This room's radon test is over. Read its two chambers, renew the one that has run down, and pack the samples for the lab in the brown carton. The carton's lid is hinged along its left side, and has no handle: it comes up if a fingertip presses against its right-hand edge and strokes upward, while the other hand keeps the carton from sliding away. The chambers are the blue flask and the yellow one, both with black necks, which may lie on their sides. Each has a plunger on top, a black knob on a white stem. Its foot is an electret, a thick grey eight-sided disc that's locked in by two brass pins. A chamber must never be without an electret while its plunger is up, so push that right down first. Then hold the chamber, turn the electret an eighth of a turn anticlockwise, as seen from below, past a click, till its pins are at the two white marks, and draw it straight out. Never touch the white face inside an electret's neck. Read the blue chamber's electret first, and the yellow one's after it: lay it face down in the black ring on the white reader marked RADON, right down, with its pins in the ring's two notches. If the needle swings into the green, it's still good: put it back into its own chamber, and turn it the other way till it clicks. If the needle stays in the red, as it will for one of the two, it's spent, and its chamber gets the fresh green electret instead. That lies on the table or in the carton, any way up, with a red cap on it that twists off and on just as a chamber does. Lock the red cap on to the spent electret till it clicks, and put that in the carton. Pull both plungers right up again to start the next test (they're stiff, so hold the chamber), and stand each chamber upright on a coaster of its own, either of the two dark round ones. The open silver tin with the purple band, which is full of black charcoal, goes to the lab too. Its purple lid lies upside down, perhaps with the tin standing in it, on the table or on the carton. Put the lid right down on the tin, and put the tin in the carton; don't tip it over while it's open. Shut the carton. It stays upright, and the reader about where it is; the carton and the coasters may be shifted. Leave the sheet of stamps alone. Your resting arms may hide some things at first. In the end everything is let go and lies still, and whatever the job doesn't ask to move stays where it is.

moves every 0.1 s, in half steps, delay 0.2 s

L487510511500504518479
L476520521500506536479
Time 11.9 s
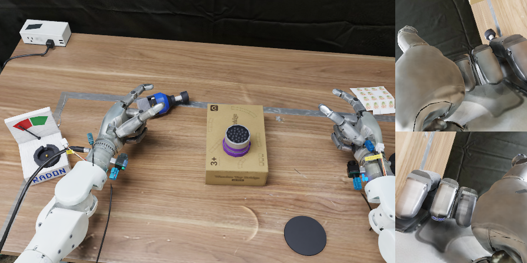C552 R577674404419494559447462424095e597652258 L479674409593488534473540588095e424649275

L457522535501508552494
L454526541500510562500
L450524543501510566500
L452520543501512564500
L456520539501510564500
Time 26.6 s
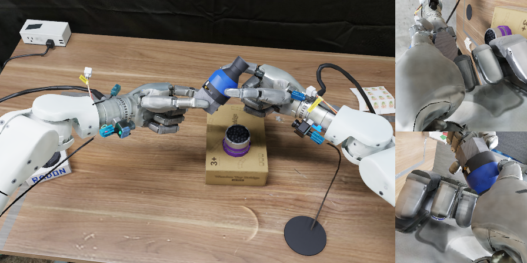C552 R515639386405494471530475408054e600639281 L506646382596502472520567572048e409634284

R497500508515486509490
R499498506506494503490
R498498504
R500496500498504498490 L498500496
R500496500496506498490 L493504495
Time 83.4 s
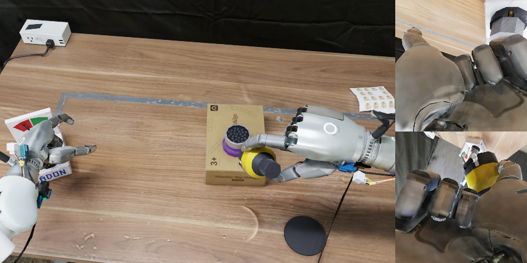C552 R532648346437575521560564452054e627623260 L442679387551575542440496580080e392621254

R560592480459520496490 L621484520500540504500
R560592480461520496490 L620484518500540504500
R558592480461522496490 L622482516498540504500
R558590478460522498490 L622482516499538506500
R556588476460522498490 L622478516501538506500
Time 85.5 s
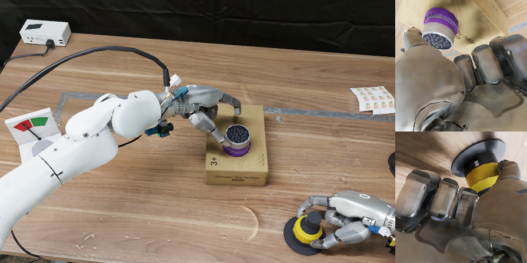C552 R562701338440579485526502404054e628626247 L520677391548586486529499596080e416629299

R500504498
R500504498
R500504498
hold
L504512498
L510522495
L511524493
L509516493
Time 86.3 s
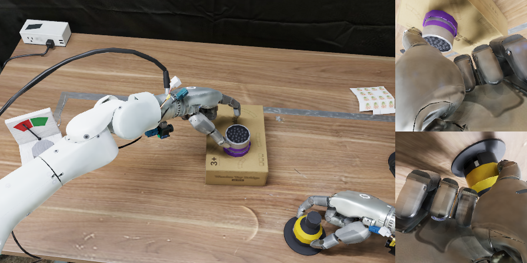C552 R562701338440578485526502404054e628626247 L520680390548587486529499596080e417629299

L508512497
L510512497
L510514497
L510514497
L510512497
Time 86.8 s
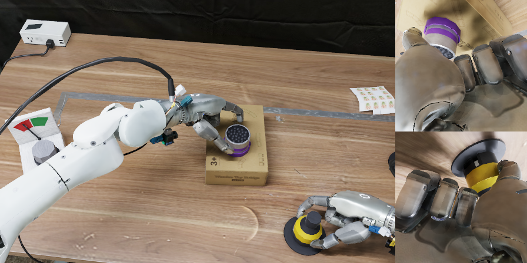C552 R562701338440578485526502404054e628626247 L522684389548587486529499596080e418631299

L506506497
hold
hold
hold
hold
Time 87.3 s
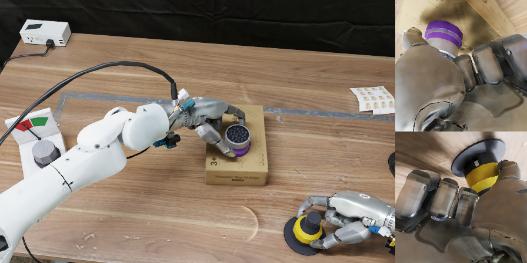C552 R562701338440578485526502404054e628626247 L523685389548587486529499596080e419631299

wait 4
L502500500500500500460
L500500500500500500460
L500500500500500500460
L500500500500500500460
L500500500500500500460
hold
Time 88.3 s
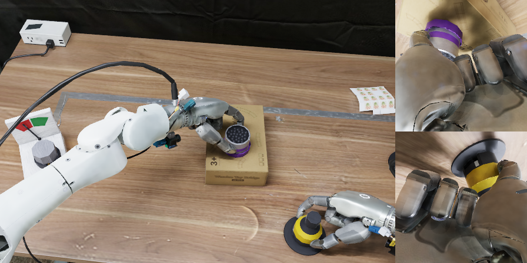C552 R562701338440578485526502404054e628626247 L523685389548586486529499596056e419631299

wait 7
R500502498500500500537
R500502498500500500537
R500502498500500500528
R500496502500500500505
hold
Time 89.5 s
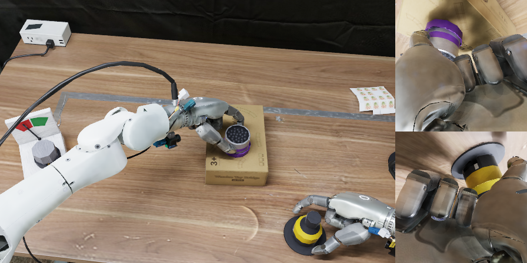C552 R562702338440579485527501404085e628626247 L523685389548586486529499596056e419631299

R500496502
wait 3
R521472506 L500472500
R539446512 L500442500
R555436543503502492500 L485428488502508498490
R555434569504504483500 L469430473504518498490
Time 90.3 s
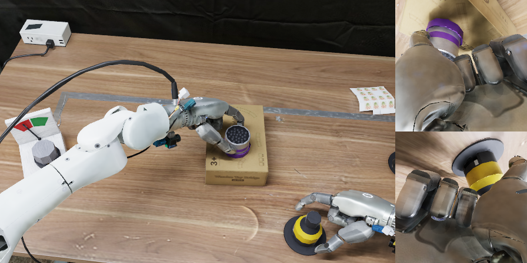C552 R566697339440578484526501403085e629624248 L523681388548586484530501596056e417630298

R520438596504508483500 L445474451502522502490
R485446610505512485500 L435506434502524502490
R442454602505512491500 L428534423500524502490
R421458595505510493500e472540541 L428542423500522500490
R404464584504510496500e464546544 L430546429498518500490
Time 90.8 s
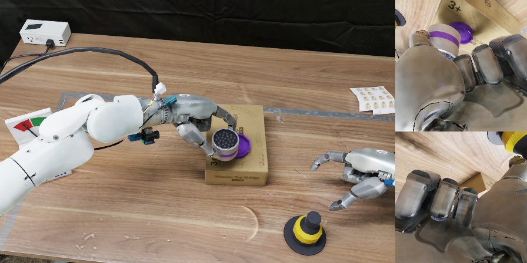C552 R569685361450586491517499401085e630621254 L511676374545586477549499587056e408624294

R400464581504512498500 L435550430498516502490
R401468571504512496500 L444556441498512502490
R402474562504510496500 L451560451498510500490
R411482551502510496500 L464562460498510500490
R420488544500512496500 L471560469498508500490
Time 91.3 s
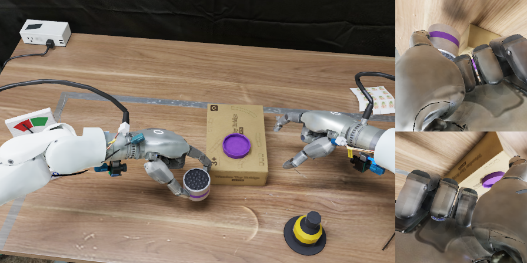C552 R546679380454589498505501400085e621630265 L497688358541586471561498580056e402622287

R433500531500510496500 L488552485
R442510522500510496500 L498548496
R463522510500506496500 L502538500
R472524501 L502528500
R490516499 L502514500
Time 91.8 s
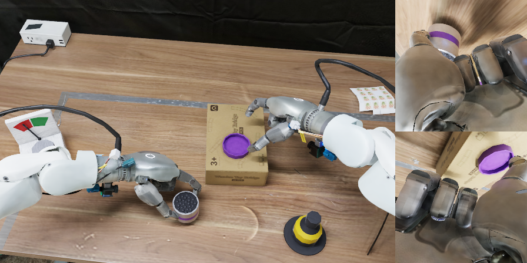C552 R532681388457590502495500400085e611636274 L493701354539586469563499577056e404626286

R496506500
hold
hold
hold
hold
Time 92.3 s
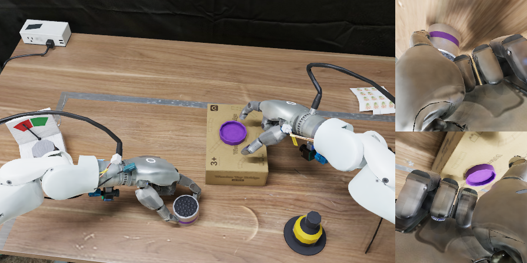C552 R531683388458591502495500400085e610637275 L493703354539586468563499577056e405627287

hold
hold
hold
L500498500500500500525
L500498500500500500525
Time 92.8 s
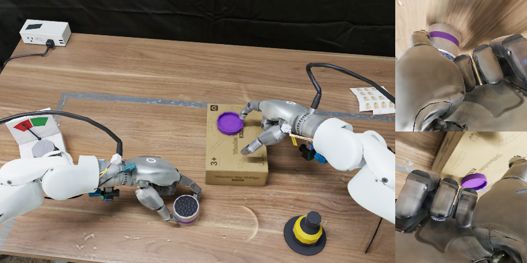C552 R531683388458591502495500400085e610637275 L493703354540586468563499577056e405627287

L500500500500500500518
hold
hold
hold
hold
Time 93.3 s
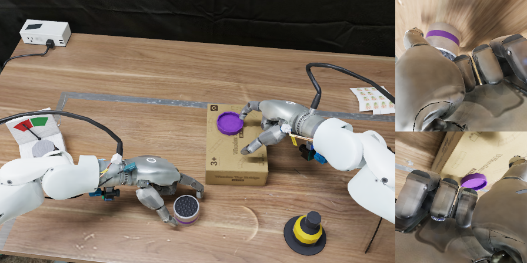C552 R531683388458591502495500400085e608636278 L493703354540586468563499577075e405627287

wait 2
R497494532500490500500 L493484507
R493486565500480500500 L485468512
R499476585502478500500 L482460516
R501474584502478500500 L484462516
R496496557500484500500 L487468513
R493516533500490498500 L489472511
R495520511 L493484507
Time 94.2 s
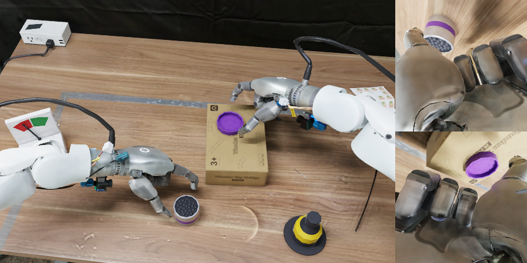C552 R528680403457590495515501401085e602630290 L490695357540586468563499578075e403624287

R500508504 L496494502
hold
hold
hold
hold
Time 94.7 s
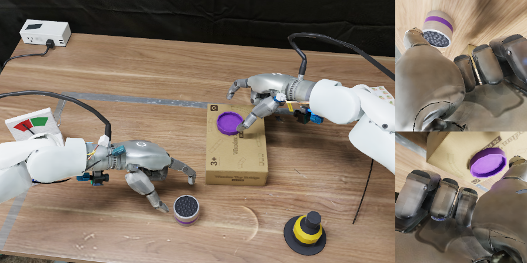C552 R527682405458591493517500401085e599628295 L489693358540586468563499577075e402623287

R494512497500504500500
R491522495
R487528489500504500500
R491522493
R491516493
R491514495
R494518497
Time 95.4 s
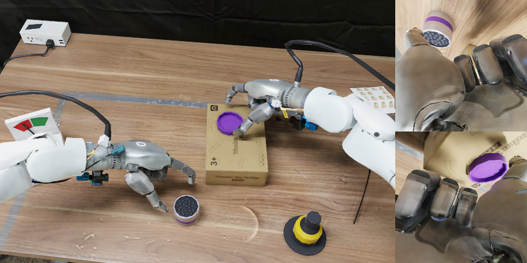C552 R525686404458591495514501401085e598630293 L489693358540586469563499577075e402623287

R494520497
R494520497
R495512494
R500508496
R500504498
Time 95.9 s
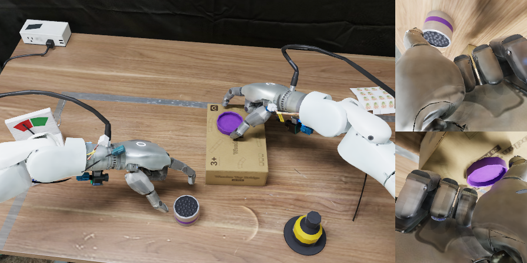C552 R524689404458591495514501401085e596631294 L489693358540586468563499577075e402623287

hold
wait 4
R500502498500500500460
R500502498500500500460
R500500498500500500460
R500500500500500500460
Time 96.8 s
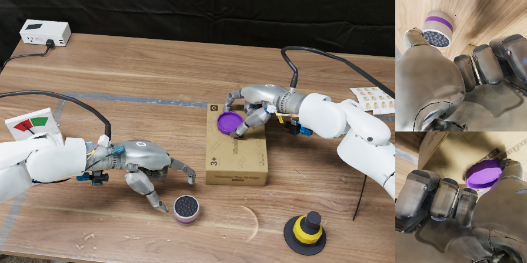C552 R524690404458591495514501401061e596631293 L489693358540586468563499577075e402623287

R502500500500500500460
R502500500500500500460
hold
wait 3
R502474502 L512474501487492489512
R502446502 L524448500473482477512
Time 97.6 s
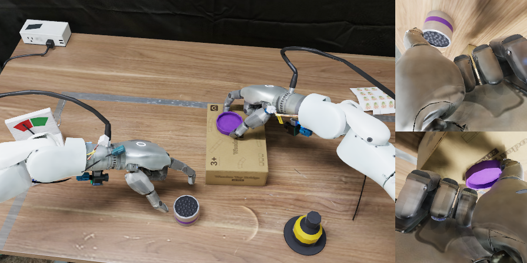C552 R524690404458591495514501401061e597631293 L489693358540586469563499577075e402623287

R497416492501494510490 L528434501461478470506
R494402481502488520490 L532430497452476465500
R501404470502484522490 L532426501452476461500
R502408460502484522490 L532430497450480461500
R501412452502484522490 L530430501450482459500
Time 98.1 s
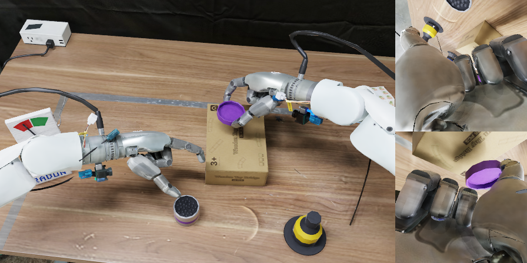C552 R524672399449586491521502402061e603629291 L497673359570554454548512587086e401623285

R501414448502482522490 L530428501450484459500
R500416446502482522490 L530432501448486459500
R501416448502482522490 L530432503447488457500
R500418446502484522490 L530434503449490457500
R502420445502484522490 L528434503449490455500
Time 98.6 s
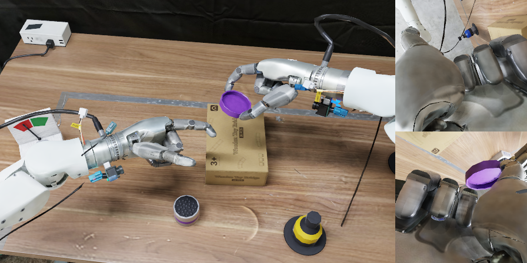C552 R523650385435574482536508407061e610627286 L504653361588499453544535583086e401626281

R502426445502484520490 L528436503447492455500
R501430452504486518490 L528440501449496457500
R499436456504486516490 L528444501454496461500
R500442458501488514490 L526450501458498464500
R500452466501490514490 L526460495464500467500
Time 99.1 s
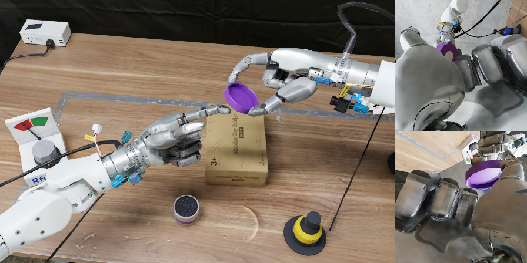C552 R524631372426562473546517413061e614627283 L510635364580446473556549567086e402630277

R501458468503490512490 L524468496469500473500
R501466474501492510490 L525472493480500484500e504506496
R500470478501494508490 L529472491491500493500
R499484488 L519482494
R499494494 L508494497
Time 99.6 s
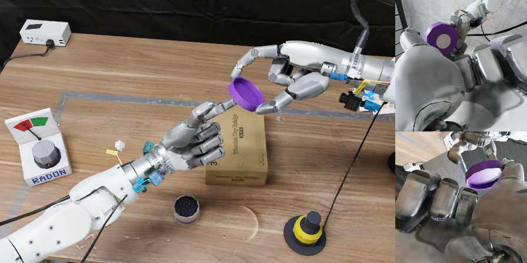C552 R524621365422555468550522416061e615627281 L516626363567427488565551556086e404633275

hold
hold
R500496498
R500496498
hold
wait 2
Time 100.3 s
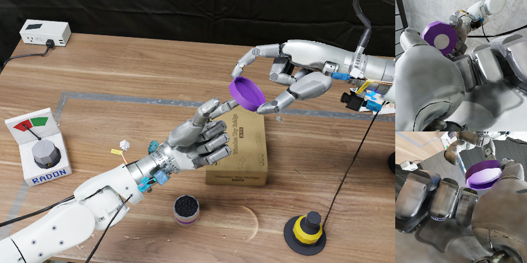C552 R524620364422554468550523417061e615627281 L517625363567427488566551555086e405634275

L514490497500500496500
L525480493499500492500
L529472491499500494500
L525472493
L514480495
L506490497
hold
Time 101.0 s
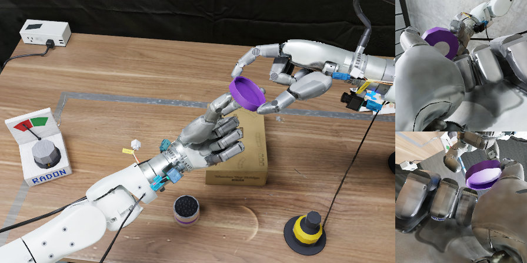C552 R524620364422554468550523417061e615627281 L522621362565424489567549555086e406636276

hold
hold
hold
L500500498502500500460
L500500498502500500460
L500500500500500500460
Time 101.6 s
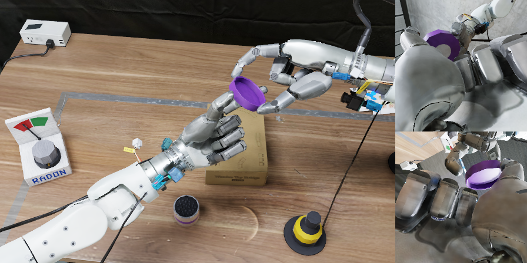C552 R524620364422554468550523417061e615627281 L522620362565425488567549555063e407636276

L500500500500500500460
L500500500500500500460
L500500500500500500460
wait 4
R500500502500500500526
R500500502500500500526
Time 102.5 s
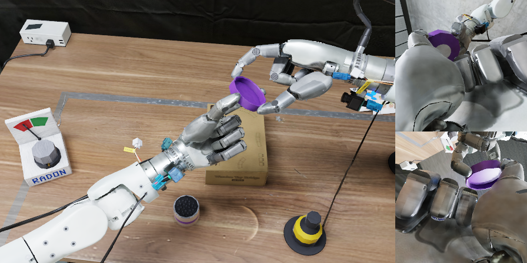C552 R524620364422554468551523417061e615627281 L522620362565424488567549555062e407636276

R498500500500500500519
hold
hold
hold
hold
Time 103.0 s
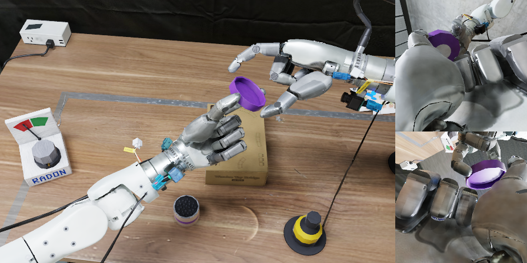C552 R524620364422554468550523417081e615627281 L522620362565425488567549555062e406635276

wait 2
R502498502 L492516497515502512490
R506496503 L485530491529504525490
R508496503 L477546494540504536490
R510494503 L475550491548504539490
R513494505 L471552495550506541490
R513492507 L471552495551508543490
R513492507 L472548497551508543490
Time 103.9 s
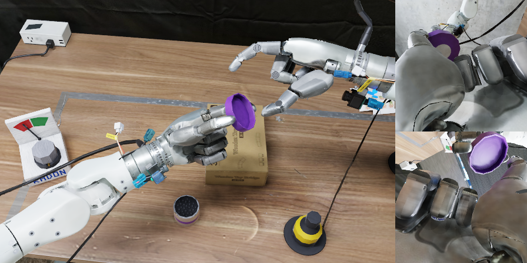C552 R525619365423554468551523417081e615626281 L518632357582457461556544570062e403629279

R513492505 L472548497550510541490
R513494505 L474548497550512541490
R515494505 L474548497550512541490
R515494505 L472546497552512539490
R513494505 L472548499550514539490
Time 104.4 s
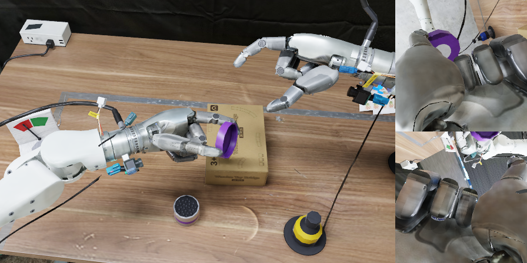C552 R527618365423554468551523417081e615625282 L513645355584508446550531581062e400623283

R513494505 L474548501550516539490
R513492505 L474546501550518539490
R513492505 L474546501550518539490
R511494505 L476546500550520539490
R511496505 L476544500548522539490
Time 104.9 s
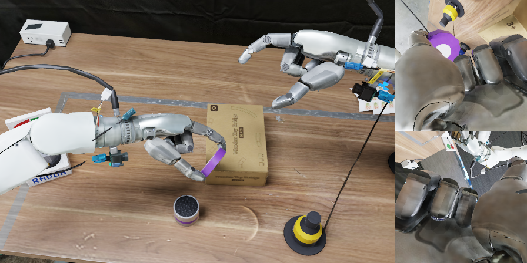C552 R529616366423554468551523417081e616624282 L505661354559566453556509583062e398616286

R511494505 L476544500548522537490
R510494503 L478544502548524537490
R510494503 L480546500546524537490e500502496
R510494503 L482544500546526535490e499508494
R511494505 L486546497544526536490
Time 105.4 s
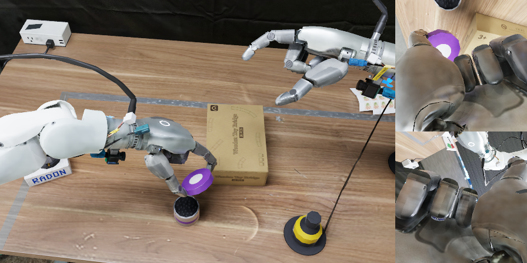C552 R530615367423554468551523417081e616624283 L497675355521596482571498571062e396613286

R511496505 L489544495539524532490
R510496503 L495538492535522529490
R510494503 L497538492527518525490
R510494503 L501534492522516520490
R508496503 L503536492511508509490
